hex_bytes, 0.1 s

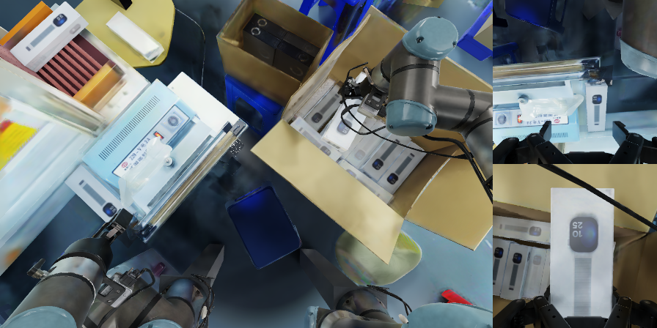R 310 683 267, 0 100 0, -86 0 52, 77. L -324 529 -69, -31 90 32, -71 0 -70, 88. Camera 780, -2 99 14, 100 2 0

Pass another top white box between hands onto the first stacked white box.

8B388273D7FF7FE7C14BF800800800800800800001
